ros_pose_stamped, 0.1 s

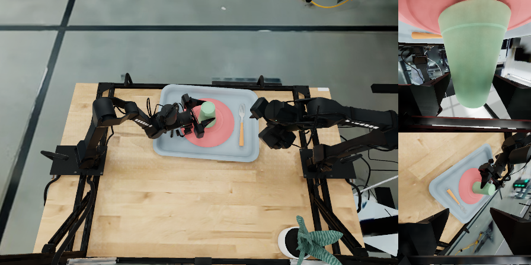R 78 -190 237, 32 43 -85, 51 68 53, 79. L 202 -20 109, 39 -92 -8, 92 39 3, 77. Camera -305 26 1031, 40 -1 -91, 1 -100 1
right_pose: {position: {x: 0.0781, y: -0.1899, z: 0.2371}, orientation: {x: 0.303, y: 0.912, z: 0.263, w: 0.089}}
right_gripper: {position: 0.0787}
left_pose: {position: {x: 0.2020, y: -0.0195, z: 0.1094}, orientation: {x: 0.415, y: 0.606, z: -0.366, w: 0.571}}
left_gripper: {position: 0.0772}

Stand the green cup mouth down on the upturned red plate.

right_pose: {position: {x: 0.0781, y: -0.1898, z: 0.2369}, orientation: {x: 0.303, y: 0.912, z: 0.263, w: 0.089}}
right_gripper: {position: 0.0795}
left_pose: {position: {x: 0.1945, y: -0.0021, z: 0.1185}, orientation: {x: 0.414, y: 0.607, z: -0.367, w: 0.570}}
left_gripper: {position: 0.0797}
